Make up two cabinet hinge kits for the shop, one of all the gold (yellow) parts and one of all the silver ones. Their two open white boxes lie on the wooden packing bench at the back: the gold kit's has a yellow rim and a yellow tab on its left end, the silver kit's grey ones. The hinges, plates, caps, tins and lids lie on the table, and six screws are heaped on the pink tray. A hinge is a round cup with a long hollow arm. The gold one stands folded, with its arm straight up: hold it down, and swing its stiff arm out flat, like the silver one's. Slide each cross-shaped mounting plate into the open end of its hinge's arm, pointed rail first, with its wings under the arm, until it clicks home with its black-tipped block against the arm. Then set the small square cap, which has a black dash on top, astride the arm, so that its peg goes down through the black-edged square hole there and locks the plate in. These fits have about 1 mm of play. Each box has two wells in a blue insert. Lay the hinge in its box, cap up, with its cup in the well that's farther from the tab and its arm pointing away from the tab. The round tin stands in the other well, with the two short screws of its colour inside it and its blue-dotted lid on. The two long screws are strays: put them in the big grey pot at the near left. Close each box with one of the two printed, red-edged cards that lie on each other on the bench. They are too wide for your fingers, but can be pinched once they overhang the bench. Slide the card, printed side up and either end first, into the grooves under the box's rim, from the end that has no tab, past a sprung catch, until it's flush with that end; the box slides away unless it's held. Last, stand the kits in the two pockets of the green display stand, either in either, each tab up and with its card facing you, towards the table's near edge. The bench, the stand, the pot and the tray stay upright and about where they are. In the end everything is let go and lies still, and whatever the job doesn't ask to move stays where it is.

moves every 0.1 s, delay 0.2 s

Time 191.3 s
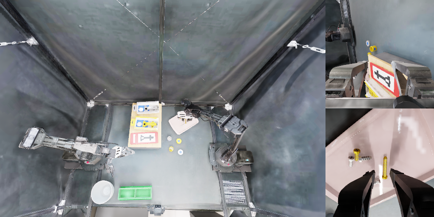C563 R554774361501600500600499498022 L463731290575566500566425499045

R504505496 L540483502
R503504496 L538483502499500497500
R504504496 L537483502499500496500
R504503496 L539481502499500495500
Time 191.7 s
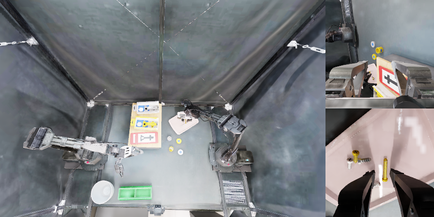C563 R554775361501600500600499498022 L476728289574568500568426499045

R504503496 L537482502500500495500
R502502497500500499478 L538481502500500495500
R502502498500500499478 L540480502500500494500
R503502497499500499490 L537479503500500494500
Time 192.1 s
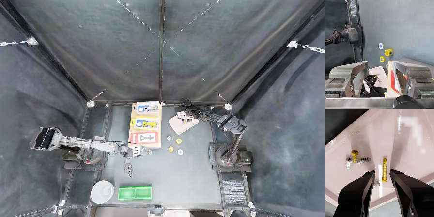C563 R554776361502600501600498498016 L489725289575566499566425499045

R500495493500498500495 L532481503500500494500
R497489489502497501495 L529481503500500494500
R491481482504492503495 L519484503500500495500
R484474478505487505495 L509485503500500496500
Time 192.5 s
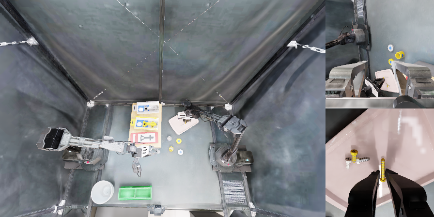C563 R555776360502600501600498498006 L502722289578563499563422498045

R479471473507482507495 L503487503500499497500
R478471471507480507495 L501489503
R484480480505486505495 L501488503
R485481480505486505495 L501489502
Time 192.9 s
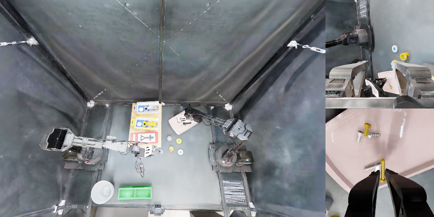C563 R551769352497600506599502514006 L505721289579562498562421498045

R484479477506484506495 L500490502
R480475471507480507495 L499492502
R477475468507478508495 L499494502
R478475468507479508495 L500496501
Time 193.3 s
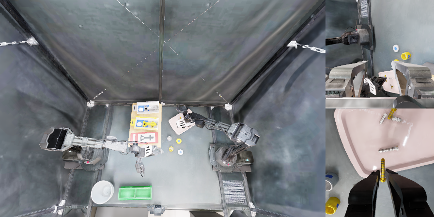C563 R547762344490599510594506533006 L505719289579561499561421498045

R478476469507480508495 L500498500
R478476468506479508495
R478476468506479508495
R478477467506479508495
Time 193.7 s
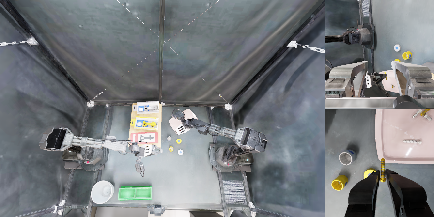C563 R540755334479597514582510557006 L505718289580560499560420499045

R478476467507480508495
R478477466507480508495
R478477466506479508495
R485484477504486506495
